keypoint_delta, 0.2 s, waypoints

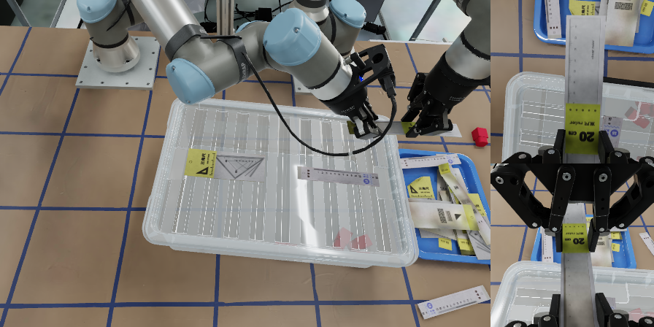R 302 522 397, 71 70 1, 2 -1 -100, 36. L 381 520 398, -1 100 1, 2 1 -100, 34. Camera 830, 5 87 49, 100 -6 0

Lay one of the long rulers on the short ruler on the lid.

R500500500500500487500500512 L500500500500500511500500489
